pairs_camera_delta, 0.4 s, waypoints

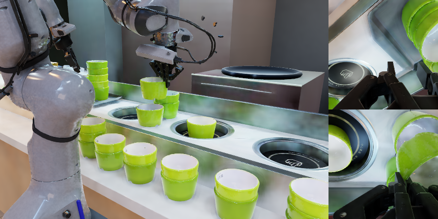R 8 -97 1023, 1 79 62, -88 -29 39, 6. L -405 -186 1268, 29 81 51, -25 -45 86, 40. Camera 345, 0 -96 -27

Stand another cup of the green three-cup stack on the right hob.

R: position x=+131 y=+44 z=-95 rotation rx=-1.2 ry=+7.0 rz=+1.6 grip=-5 | L: position x=+136 y=+37 z=-53 rotation rx=-1.7 ry=+0.5 rz=+0.5 grip=-1
